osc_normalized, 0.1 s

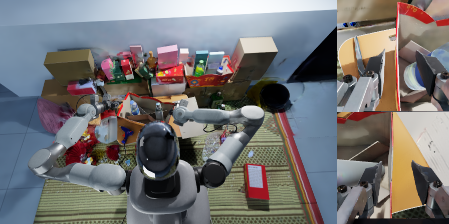R 470 -75 460, 48 11 -87, -32 -90 -29, 35. L 585 317 463, 59 -45 -68, -34 -89 29, 36. Camera -105 -35 1599, 46 0 -89, -5 -100 -2

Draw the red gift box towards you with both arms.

[-0.003, -0.030, 0.053, 0.000, 0.000, 0.000, 0.22, 0.017, 0.038, 0.054, 0.000, -0.003, 0.001, 0.22]
